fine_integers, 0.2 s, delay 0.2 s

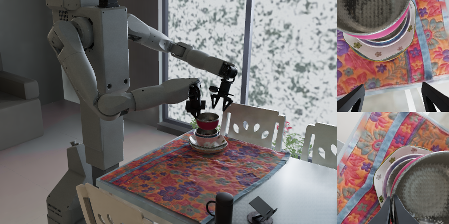R 484 230 172, -15 37 -92, 87 50 6, 5. L 520 391 186, -4 -41 -91, -98 17 -3, 69. Base. Head 0 56. Camera 1578 -1379 908, -59 73 -34, 78 62 0
48411,23000,17202,-13869,-24237,-3622,470,51983,39108,18636,17998,-21581,4233,6889,0,0,0,0,9845

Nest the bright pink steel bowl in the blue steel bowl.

47828,23145,16212,-13769,-24302,-3490,0,51637,38991,18115,17924,-21578,4039,7027,0,0,0,0,9873
